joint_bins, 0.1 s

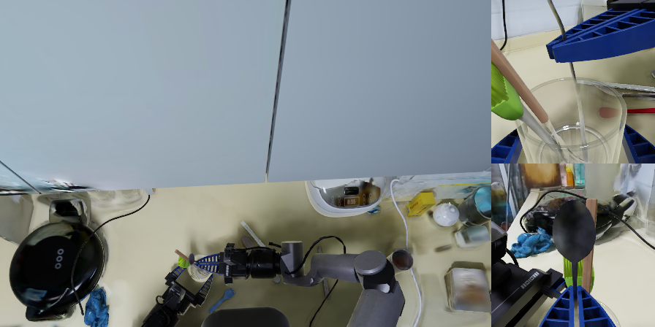R joints -64 -48 95 -93 143 29 112, 325 98 153, 9 98 -15, 99 -10 -4, 3. L joints 25 19 -12 -103 -53 -31 34, 321 105 80, 78 -61 -11, -62 -79 0, 80. Camera 70 -25 1315, 46 -3 -89, -6 -100 0

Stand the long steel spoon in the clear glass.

128 128 128 129 128 128 128 0 128 128 128 128 128 128 128 181
